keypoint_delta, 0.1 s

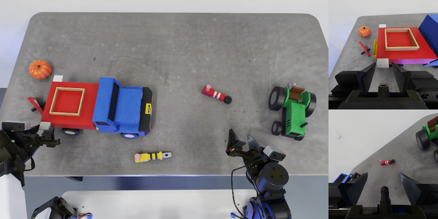R 252 718 229, -18 27 94, 80 59 -2, 88. L -389 727 254, 5 65 76, 100 0 -7, 47. Camera 835, 1 91 41, 100 -1 0

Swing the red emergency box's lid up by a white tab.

L500499501472499502521498498
